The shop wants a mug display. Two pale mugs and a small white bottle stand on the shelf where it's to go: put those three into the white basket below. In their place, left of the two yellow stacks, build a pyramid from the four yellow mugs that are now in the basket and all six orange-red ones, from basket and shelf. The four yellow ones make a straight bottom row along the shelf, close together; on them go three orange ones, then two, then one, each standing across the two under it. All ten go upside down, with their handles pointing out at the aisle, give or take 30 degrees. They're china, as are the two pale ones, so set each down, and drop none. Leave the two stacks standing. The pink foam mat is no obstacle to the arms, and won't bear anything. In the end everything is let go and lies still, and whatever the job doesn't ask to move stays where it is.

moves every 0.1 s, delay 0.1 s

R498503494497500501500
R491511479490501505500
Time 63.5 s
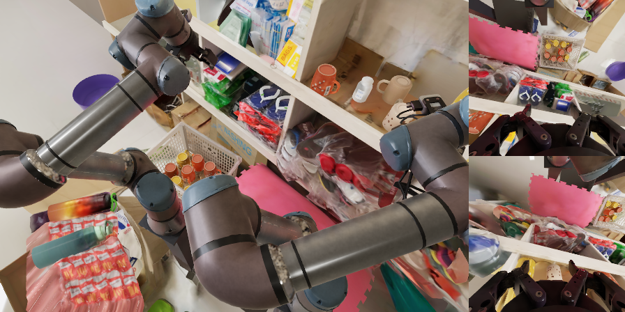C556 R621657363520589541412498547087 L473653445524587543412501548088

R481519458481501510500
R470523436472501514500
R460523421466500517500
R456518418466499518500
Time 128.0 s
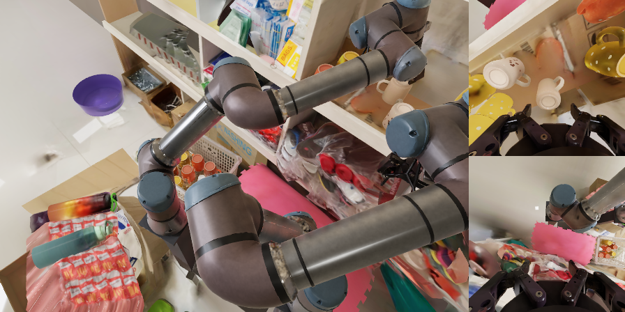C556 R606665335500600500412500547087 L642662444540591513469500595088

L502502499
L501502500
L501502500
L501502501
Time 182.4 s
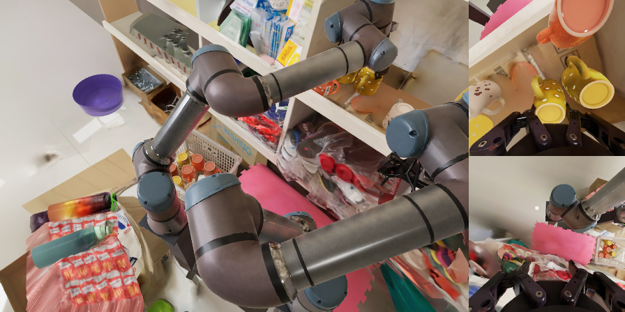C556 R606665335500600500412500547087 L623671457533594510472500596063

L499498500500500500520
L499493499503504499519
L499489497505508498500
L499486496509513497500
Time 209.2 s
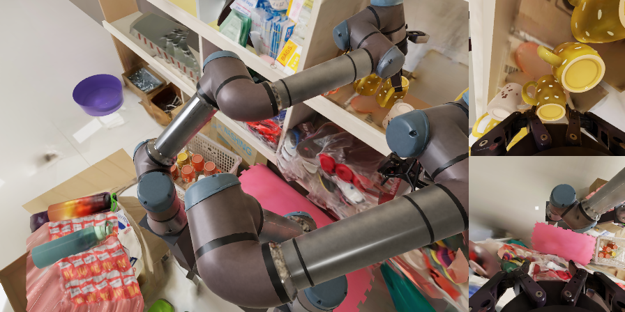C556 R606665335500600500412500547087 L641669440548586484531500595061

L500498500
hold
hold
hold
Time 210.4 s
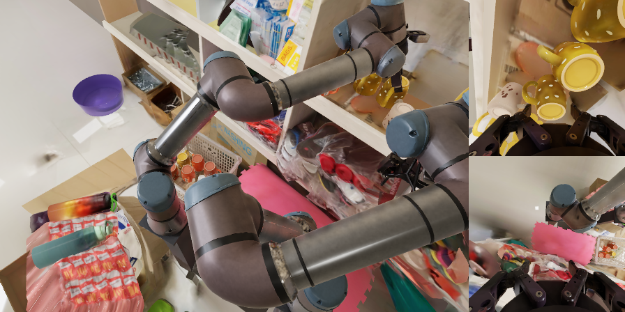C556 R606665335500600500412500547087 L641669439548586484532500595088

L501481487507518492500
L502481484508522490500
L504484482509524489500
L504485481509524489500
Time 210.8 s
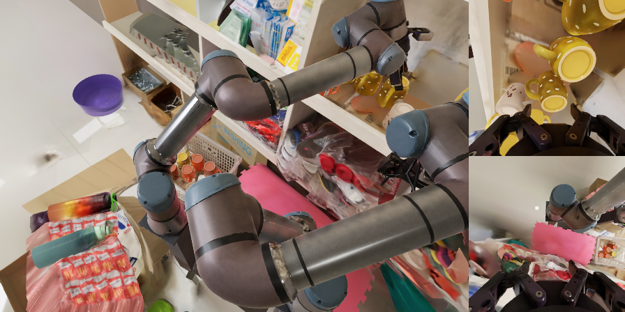C556 R606665335500600500412500547087 L641664437551584482544493589088

L504486481509524489500
L503489485507518491500
L502493490505512494500
L501496494503507496500
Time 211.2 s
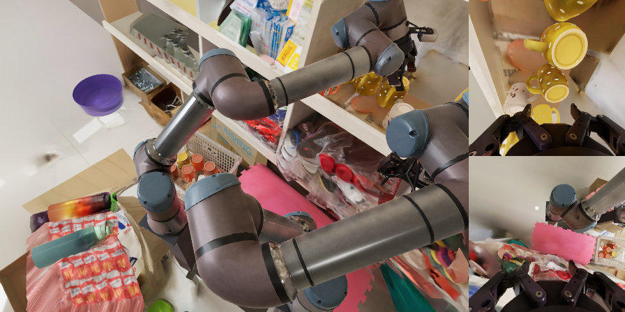C556 R606665335500600500412500547087 L642661433554581478559482579088

L501498497502503498500
hold
hold
hold
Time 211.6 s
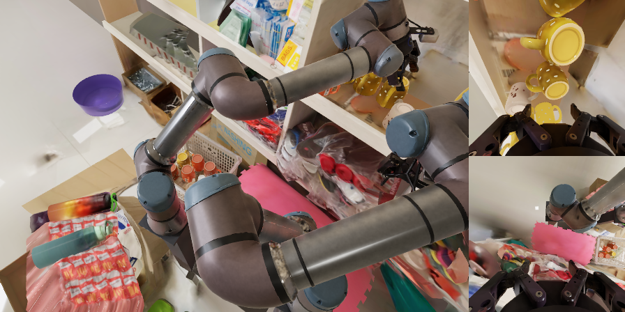C556 R606665335500600500412500547087 L643660432555580477562479576088

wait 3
L498502496498502502500
L494505485496508504500
L488507470492516507500
L482510457487524509500
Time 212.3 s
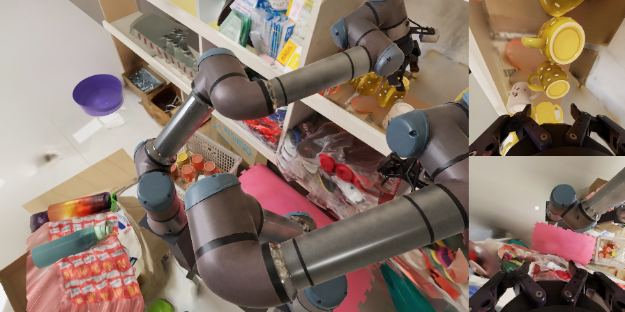C556 R606665335500600500412500547087 L642660430554580475564480574088

L477508448483528509500
L476504448482527508500
L479501457484522506500
L485500470488515504500
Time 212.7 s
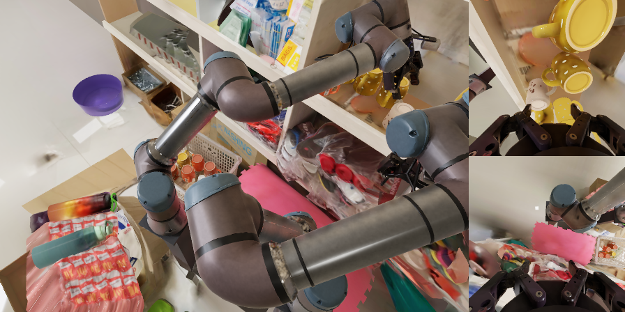C556 R606665335500600500412500547087 L637662418541580455579493561088

L491500483493509503500
L495501491496504502500
L498501497
L499502499
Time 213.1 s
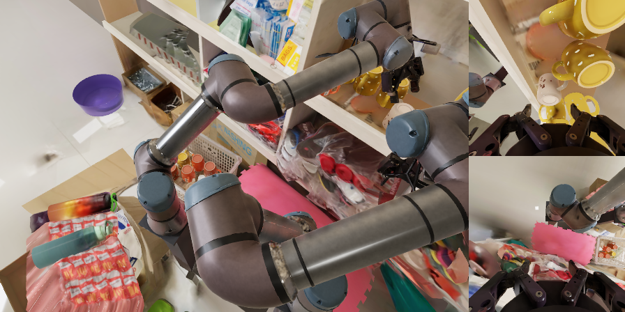C556 R606665335500600500412500547087 L635661413534577446585500553088

hold
hold
hold
hold
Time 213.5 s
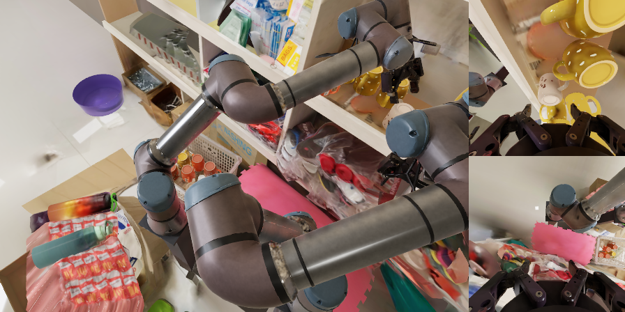C556 R606665335500600500412500547087 L634661412533577445585501553088

hold
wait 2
L503507497
L508523490
L511539483
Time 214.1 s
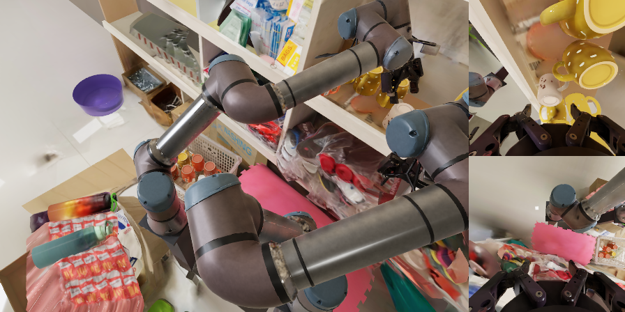C556 R606665335500600500412500547087 L635662413533577445585501553088

L510541480
L507532484
L503521489
L501510493
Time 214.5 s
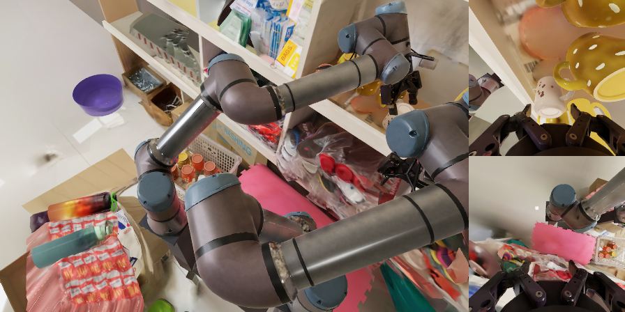C556 R606665335500600500412500547087 L637672409533577445585501553088

L500503496
L500500498
L500498499
L500497499
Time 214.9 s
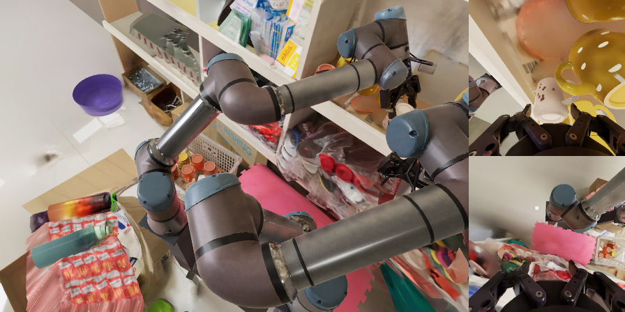C556 R606665335500600500412500547087 L638674408533577445585501553088

L500497499
L500498500
hold
hold
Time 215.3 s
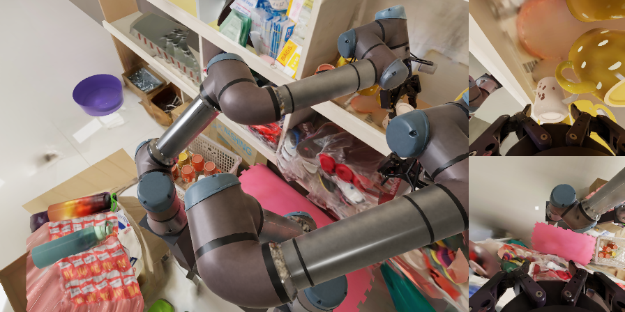C556 R606665335500600500412500547087 L638674408533577445585501553088

hold
hold
hold
hold
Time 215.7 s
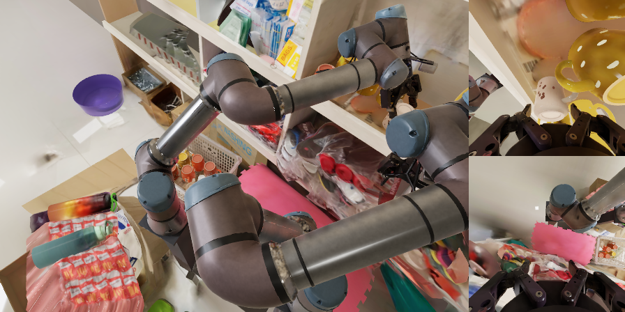C556 R606665335500600500412500547087 L638673408533577445585501553088

hold
L500501500500500500460
L500501500500500500460
L500501500500500500460
hold
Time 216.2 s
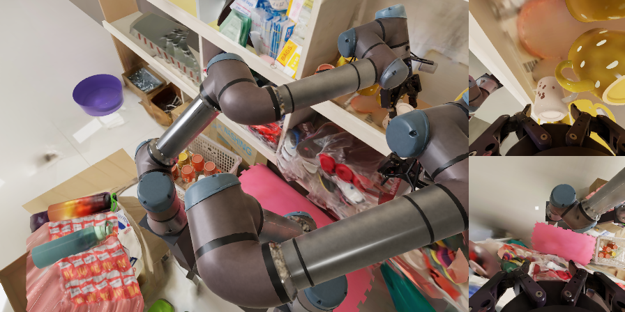C556 R606665335500600500412500547087 L638673408533577445585501553082

L500501500500500500460
L499501500500500500460
L498493498501501499460
L497486497501502497460
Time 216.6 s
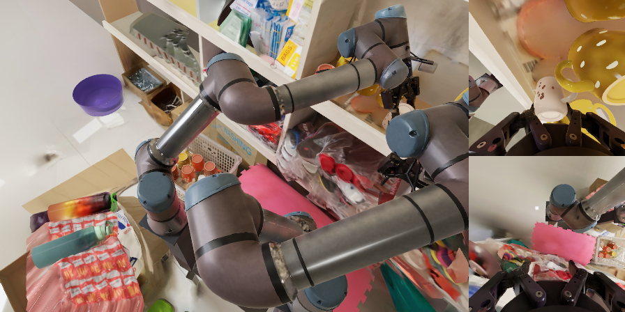C556 R606665335500600500412500547087 L638673408534577445585500553066

L492476492503505493490
L488466486505508488490
L485461483507509485490
L483461481507510483490
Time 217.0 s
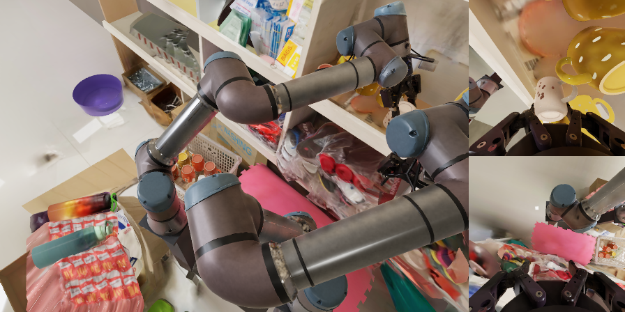C556 R606665335500600500412500547087 L636669406535576446587495550066

L486470485506507487490
L490479489504505491490
L494487493502503495490
L497492496501502497490
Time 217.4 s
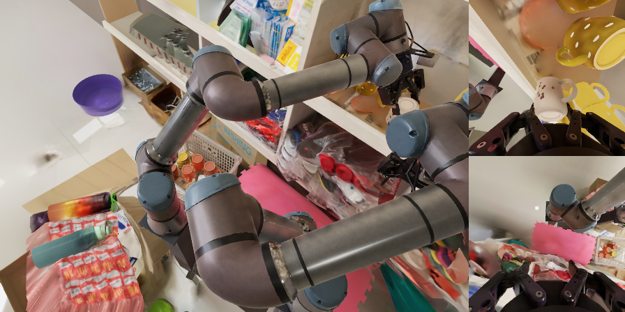C556 R606665335500600500412500547087 L633662403540575447588483544066

L498495498
L499496498
L499497499
L500498499
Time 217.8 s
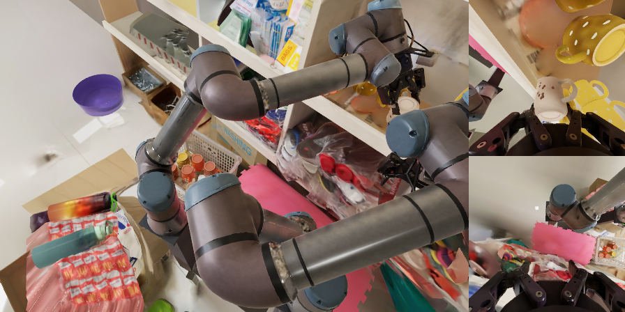C556 R606665335500600500412500547087 L632661402541575447589481542066

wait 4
L498500500
L489498499
L477496497502500500490
L460493494503501501490
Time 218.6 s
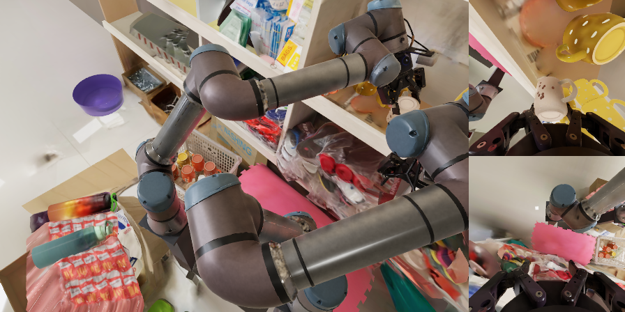C556 R606665335500600500412500547087 L632660402541574447589481542066

L442492491504501501490
L425494488505502501490
L409497484505503501490
L395503482506503501490
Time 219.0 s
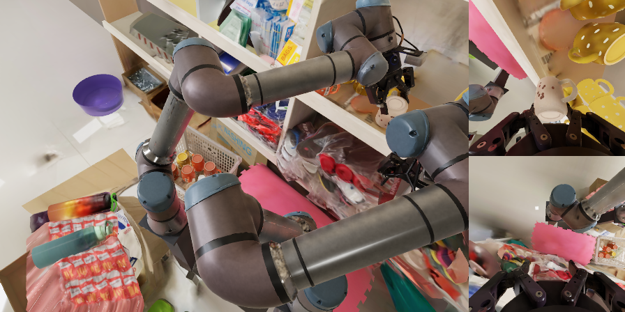C556 R606665335500600500412500547087 L622658400540576449589481541066

L383511479506504501490
L374520478507504502490
L401519483505503501490
L399526482505503502490
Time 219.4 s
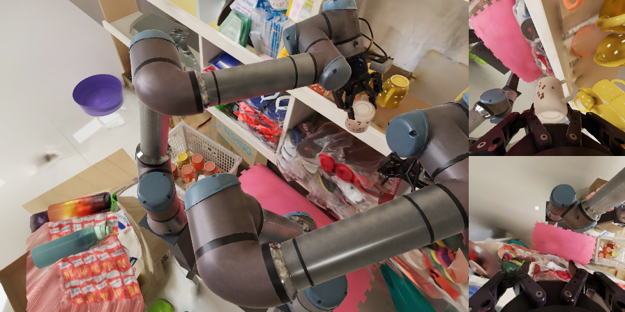C556 R606665335500600500412500547087 L593659394538579452591479537066

L397533481505503502490
L390541480506503502490
L388547479506503502490
L393550480506503501490
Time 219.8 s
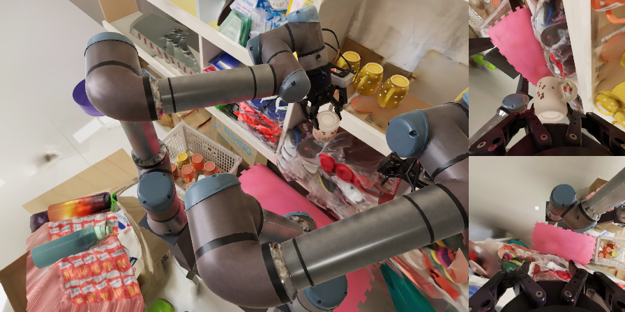C556 R606665335500600500412500547087 L568666389535581454592479534066

L405549482505503501490
L421544485504503501490
L442535489503502501490
L463524493
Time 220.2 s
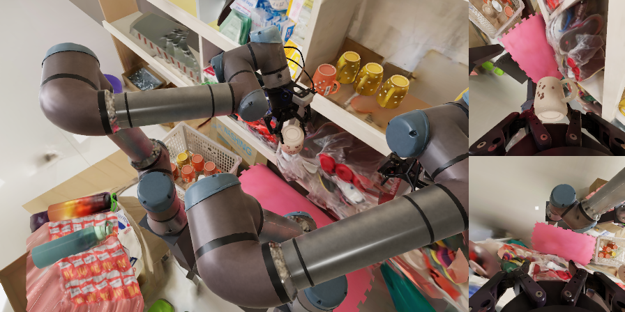C556 R606665335500600500412500547087 L547676385534583456593479531066

L478515497
L489508499
L494505500
L497503500
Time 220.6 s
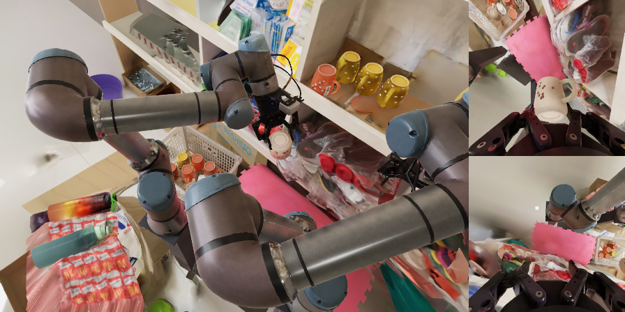C556 R606665335500600500412500547087 L538681383533584457593479529066

L498502501
L499502501
hold
hold
